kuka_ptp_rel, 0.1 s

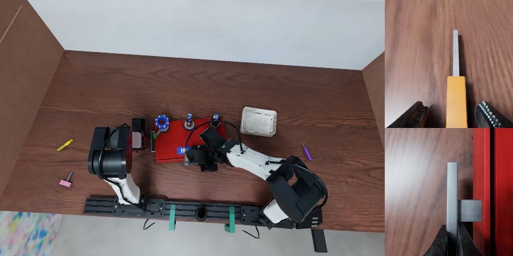R joints 45 97 49 -24 -23 -52, 192 29 42, -7 47 -88, 99 16 1, 8. L joints 4 107 34 -6 -54 -75, 243 416 14, 3 83 -56, 100 -5 -1, 35. Camera -15 52 931, 38 1 -92, 7 -100 1

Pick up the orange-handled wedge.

R: PTP_REL {A1 -0.04, A2 0.09, A3 0.06, A4 -0.03, A5 -0.05, A6 -0.09}
R: GRIP(0.0)
L: GRIP(34.6)
